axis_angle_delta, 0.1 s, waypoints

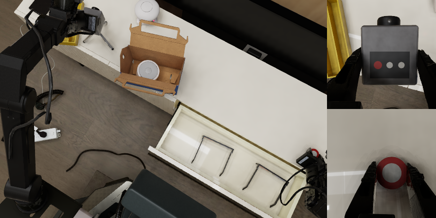R 543 -417 12, 73 -6 -68, -8 -100 0, 36. L 529 476 141, 57 16 -81, 27 -96 0, 64. Camera 277 43 869, 15 9 -98, 51 -86 0

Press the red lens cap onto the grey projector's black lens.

right position: -1.4 0.4 3.0; rotation: -0.61 -0.53 -0.59 0.4; gripper: 2.3
left position: -2.2 -0.2 3.0; rotation: -0.86 0.25 -0.45 0.4; gripper: 5.0
